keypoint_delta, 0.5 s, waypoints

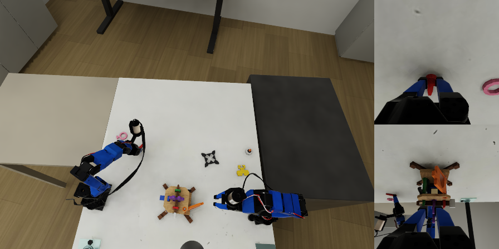R 115 680 75, -74 67 6, -8 0 -100, 15. L -202 806 313, 20 92 33, -88 2 48, 15. Camera 824, 2 88 47, 100 -2 0

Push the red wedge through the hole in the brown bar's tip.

R500500500500499496500499504 L577429429556499467513500466
